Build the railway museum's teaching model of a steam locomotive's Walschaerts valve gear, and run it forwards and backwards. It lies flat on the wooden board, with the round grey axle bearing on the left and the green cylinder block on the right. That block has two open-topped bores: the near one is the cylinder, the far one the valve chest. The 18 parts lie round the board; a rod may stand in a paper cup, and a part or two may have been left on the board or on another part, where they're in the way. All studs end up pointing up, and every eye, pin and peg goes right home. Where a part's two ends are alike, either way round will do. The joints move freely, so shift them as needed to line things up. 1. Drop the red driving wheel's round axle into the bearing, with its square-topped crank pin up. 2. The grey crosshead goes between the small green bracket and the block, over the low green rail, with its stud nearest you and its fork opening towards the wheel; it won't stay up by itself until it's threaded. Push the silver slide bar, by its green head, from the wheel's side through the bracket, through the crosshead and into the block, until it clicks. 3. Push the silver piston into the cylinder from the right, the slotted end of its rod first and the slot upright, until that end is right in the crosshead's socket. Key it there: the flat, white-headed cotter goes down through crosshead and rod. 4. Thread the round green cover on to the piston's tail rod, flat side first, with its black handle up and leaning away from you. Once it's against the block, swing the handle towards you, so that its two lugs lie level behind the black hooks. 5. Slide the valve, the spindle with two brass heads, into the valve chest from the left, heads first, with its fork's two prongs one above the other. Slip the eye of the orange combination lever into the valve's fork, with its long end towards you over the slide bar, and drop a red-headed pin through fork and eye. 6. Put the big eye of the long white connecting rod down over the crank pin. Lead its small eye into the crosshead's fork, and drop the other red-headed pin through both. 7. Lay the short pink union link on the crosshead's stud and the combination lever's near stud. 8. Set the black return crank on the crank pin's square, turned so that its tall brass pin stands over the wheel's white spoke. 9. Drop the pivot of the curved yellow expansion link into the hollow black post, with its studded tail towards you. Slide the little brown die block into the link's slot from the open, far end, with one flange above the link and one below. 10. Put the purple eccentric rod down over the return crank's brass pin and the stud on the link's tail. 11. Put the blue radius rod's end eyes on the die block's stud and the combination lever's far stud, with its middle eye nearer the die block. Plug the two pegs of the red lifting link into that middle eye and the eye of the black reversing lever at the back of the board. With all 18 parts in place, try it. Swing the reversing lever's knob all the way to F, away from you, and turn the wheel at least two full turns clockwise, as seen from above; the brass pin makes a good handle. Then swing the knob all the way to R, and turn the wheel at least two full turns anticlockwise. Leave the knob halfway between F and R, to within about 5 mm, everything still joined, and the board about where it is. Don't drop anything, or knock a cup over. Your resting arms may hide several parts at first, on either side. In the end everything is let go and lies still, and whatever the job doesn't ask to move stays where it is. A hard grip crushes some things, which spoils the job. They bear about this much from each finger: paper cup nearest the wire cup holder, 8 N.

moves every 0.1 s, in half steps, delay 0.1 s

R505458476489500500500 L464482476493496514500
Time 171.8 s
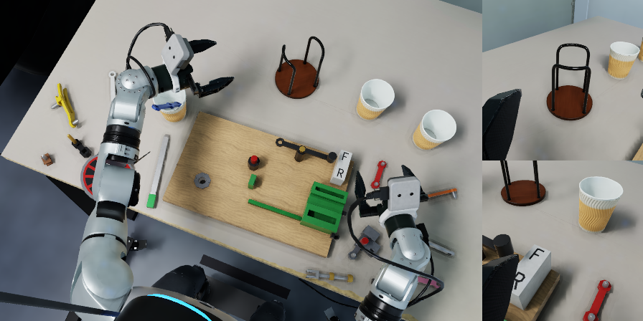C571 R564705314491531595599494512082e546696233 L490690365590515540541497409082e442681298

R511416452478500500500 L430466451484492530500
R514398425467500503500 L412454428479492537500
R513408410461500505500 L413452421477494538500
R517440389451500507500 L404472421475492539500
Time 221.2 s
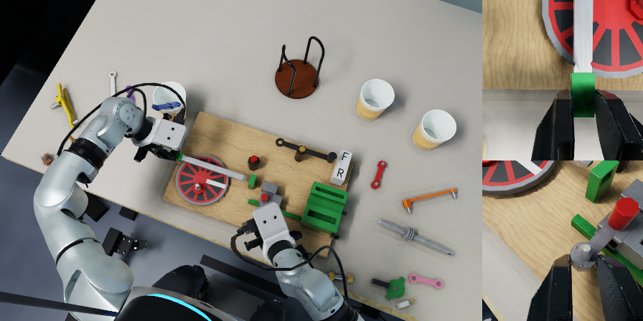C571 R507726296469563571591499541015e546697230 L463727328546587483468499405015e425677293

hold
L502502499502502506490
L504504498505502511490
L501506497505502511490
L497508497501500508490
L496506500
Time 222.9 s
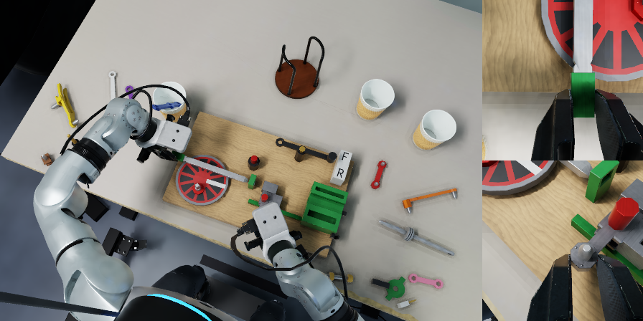C571 R507726296469563571591499541015e546697230 L464728328542589485468499405015e425677293

L511500495
L515500494
L513500495
L519498494
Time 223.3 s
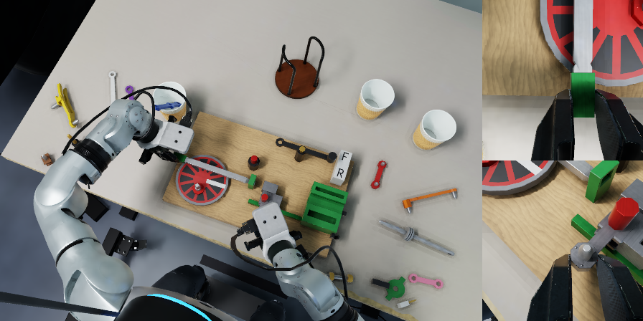C571 R507726296469563571591499541015e546697230 L465728328541590485469498405015e425677293

L524498494
L527498493
L532498493502506495490
L500500500500500500490
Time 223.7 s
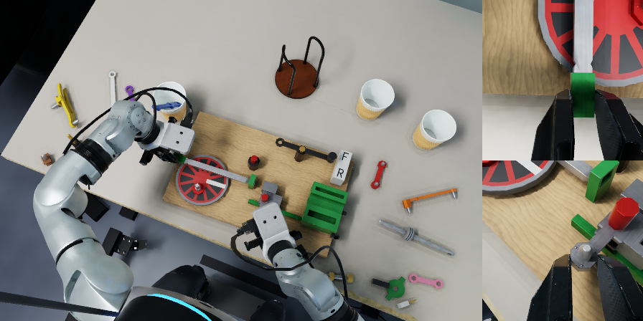C571 R507726296469563571591499541015e546697230 L464729327539591486470497405015e425677293

L500500500
hold
hold
hold
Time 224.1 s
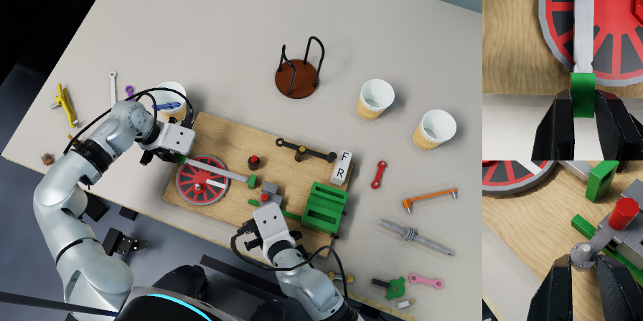C571 R507726296469563571591499541015e546697230 L464729327539591486470498405015e425677293

hold
L498498501
L495496504500502496490
L492494506500504496490
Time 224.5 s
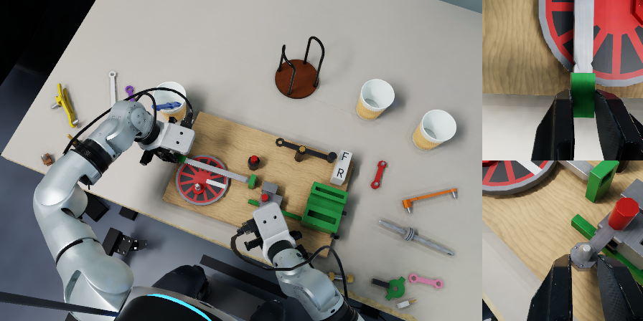C571 R507726296469563571591499541015e546697230 L464729327540591485469498405015e425677293

L489492509501504493490
L492492508
L496494506
L496498502
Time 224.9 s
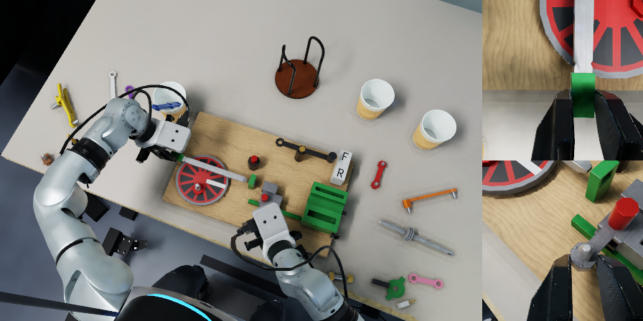C571 R507726296469563571591499541015e546697230 L463728328542589484467499406015e425677293

L496498502
L496498502
L496498502
hold
hold
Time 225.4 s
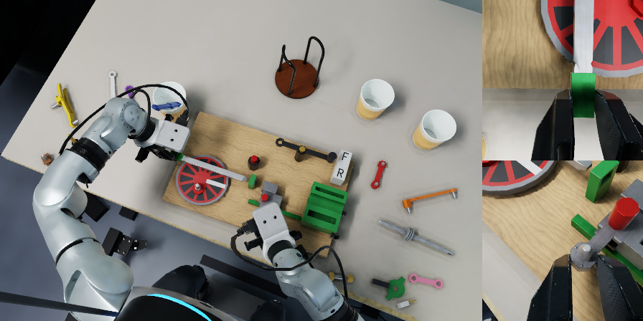C571 R507726296469563571591499541015e546697230 L463728328542589485467499405015e425677293

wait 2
L504500498500500506490
L507502497503500512490
L506502498503500512490
L500504500503500507490
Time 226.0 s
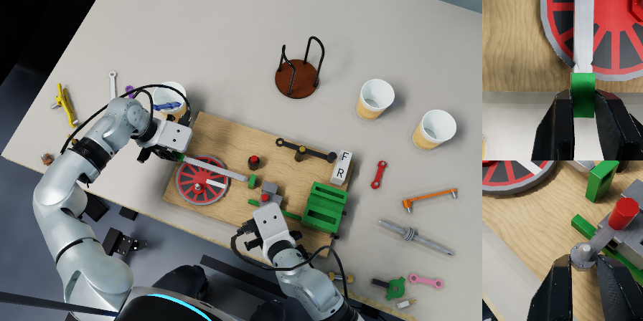C571 R507726296469563571591499541015e546697230 L464728328539591485468498405015e425676293

hold
hold
hold
hold
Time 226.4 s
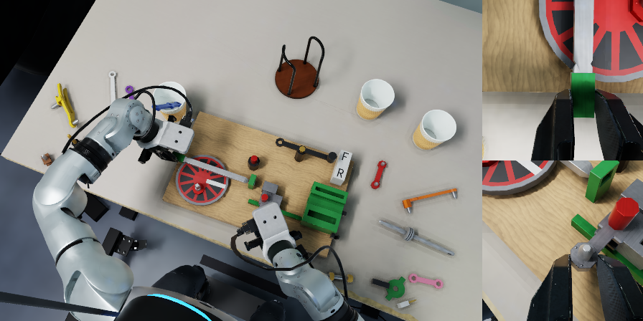C571 R507726296469563571591499541015e546697230 L464728328539591485468498405015e425676293

hold
hold
hold
hold
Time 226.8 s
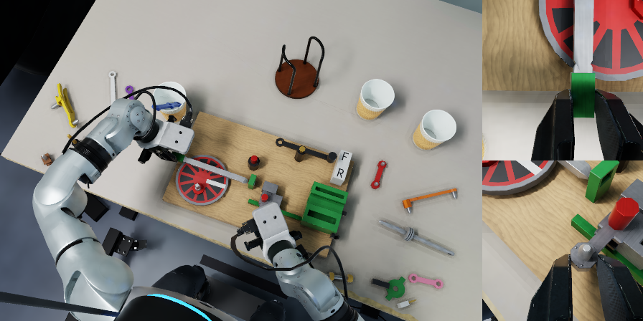C571 R507726296469563571591499541015e546697230 L464728328538591486468499405015e425676293

L504500500
L507500501503502501490
L508500499
L511502495
L515502494
L517502493
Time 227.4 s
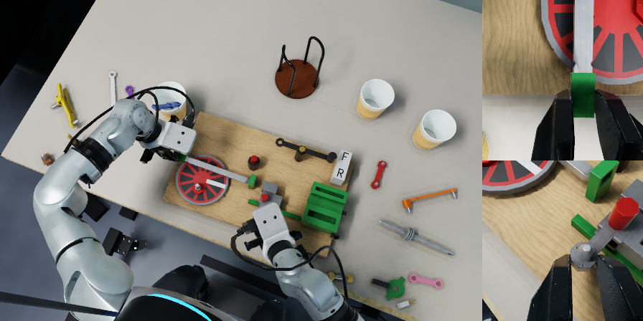C571 R507726296469563571591499541015e546697230 L465728328537592487468500405015e425676294

L519500494
L525500492
L528500490
L532500489500504496490
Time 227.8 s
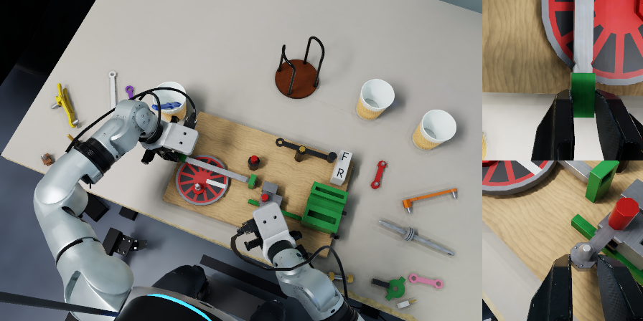C571 R507726296469563571591499541015e546697230 L465729328534593488470499405015e425676294

L500500500500500500490
L500500500500500500490
hold
hold
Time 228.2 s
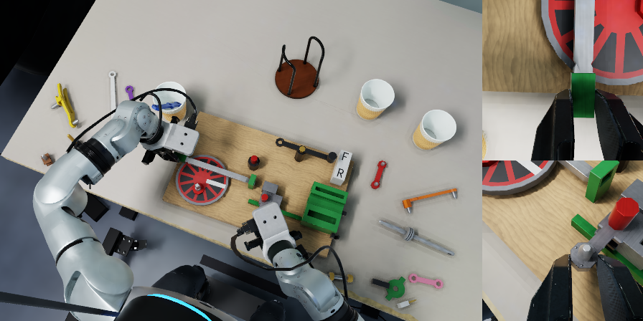C571 R507726296469563571591499541015e546697230 L464729328533594489470499405015e425676294

L504500498
L504500498
L497500499498502496490
L494500500497504493490
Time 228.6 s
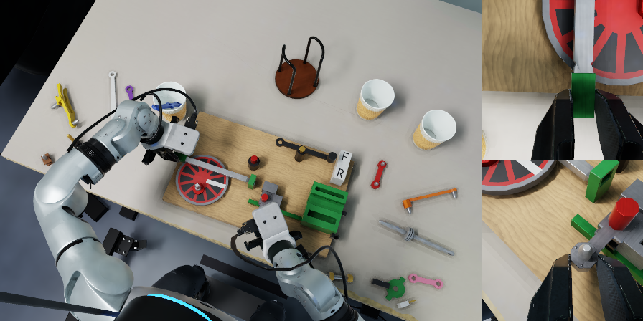C571 R507726296469563571591499541015e546697230 L465729328534593489470499405015e425676294

L490498502496504491490
L487496505496502491490
L490498502498502494490
L494500500
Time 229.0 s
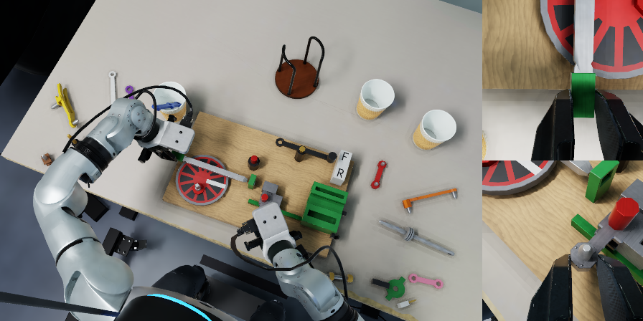C571 R507726296469563571591499541015e546697230 L463728329538592486467499406015e425676294

hold
hold
hold
L499500498503498503490
L504500498505498507490
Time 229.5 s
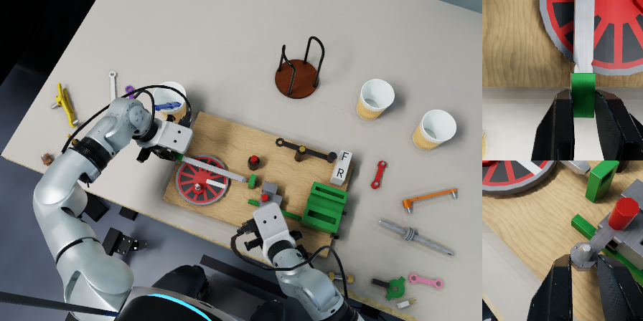C571 R507726296469563571591499541015e546697230 L463728328537592486467499406015e425676294

L506500498505498507490
hold
hold
L496502502
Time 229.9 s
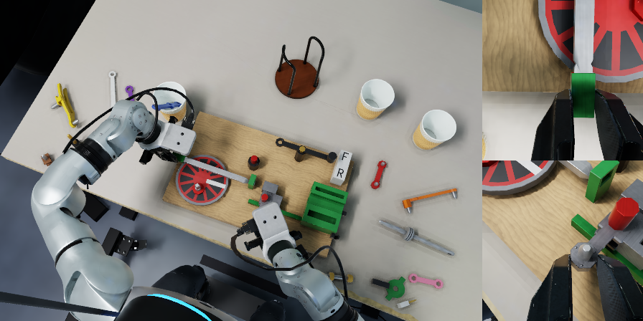C571 R507726296469563571591499541015e546697230 L464728328536592487468499405015e425676293

L497502503
hold
hold
hold
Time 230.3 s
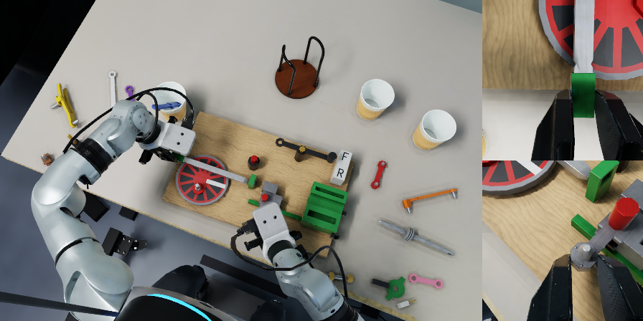C571 R507726296469563571591499541015e546697230 L464728328535593488468500405015e425676293

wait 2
L504500500
L506500500
L508500499
L509500496
L513500495
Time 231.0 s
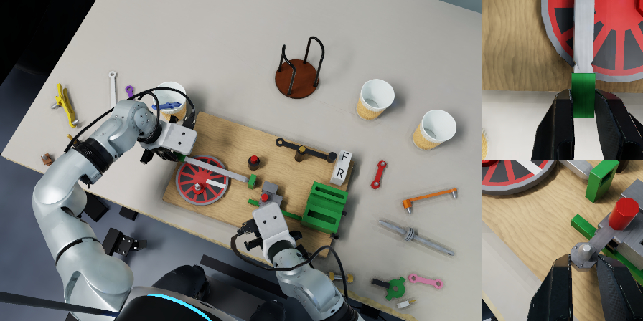C571 R507726296469563571591499541015e546697230 L465728328535593488469500405015e425676294

L515500494
L517500493
L522500491
L528498490500506496490
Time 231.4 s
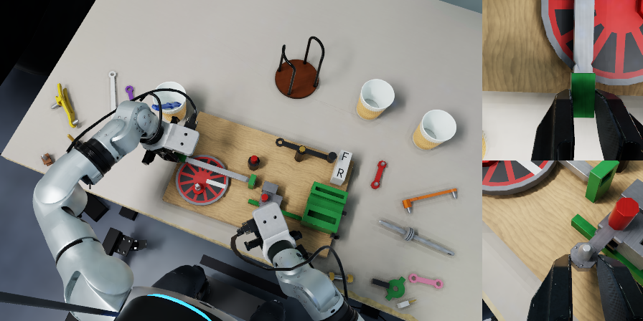C571 R507726296469563571591499541015e546697230 L464729328533594489471499404015e425676294

L530498490500506496490
L537498489500508494490
L500500500500500500490
L500500500
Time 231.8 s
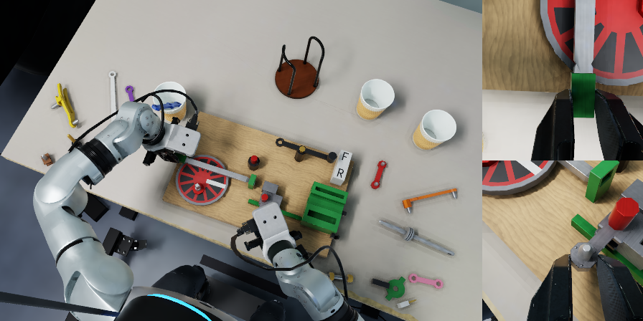C571 R507726296469563571591499541015e546697230 L464729328531594490471499404015e425676294

L507500497
L505502496
L505500496
L507500495
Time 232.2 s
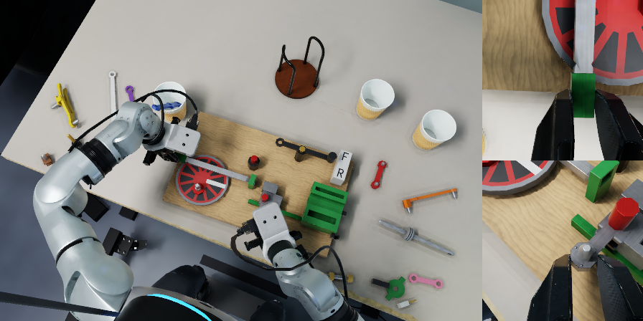C571 R507726296469563571591499541015e546697230 L464729328531594490471499404015e425676294

L501500497498504496490
L497498499498506494490
L492496501497506493490
L487496501497506493490
L490496502498502494490
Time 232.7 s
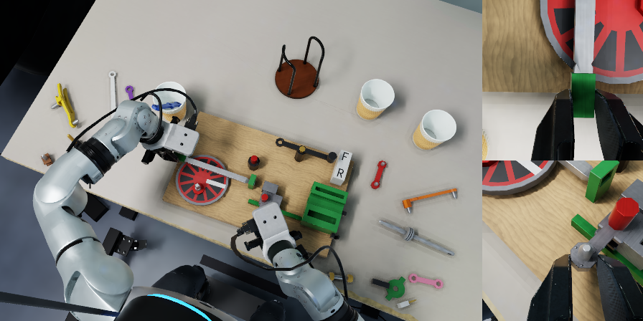C571 R507726296469563571591499541015e546697230 L464729328534593488467500405015e425676294

L494498500
hold
hold
hold
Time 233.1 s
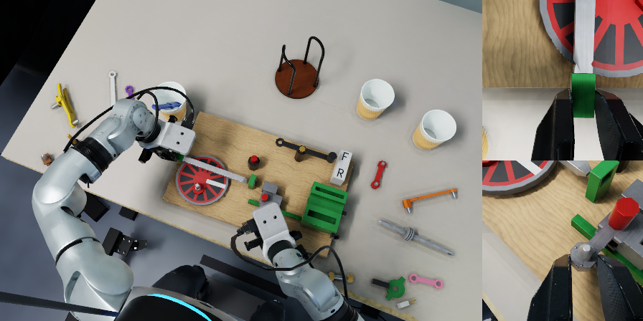C571 R507726296469563571591499541015e546697230 L463729328535593488467500406015e425676294

L502496499500498496490
L504492500501496493490
L506492500
L504496500
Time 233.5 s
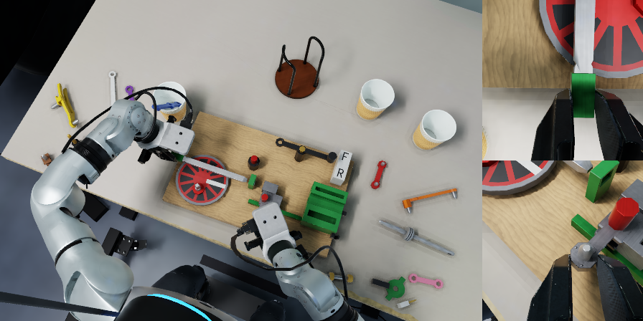C571 R507726296469563571591499541015e546697230 L464728328537592488468501405015e424676293

hold
hold
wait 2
L502498499
L506498500503500501490
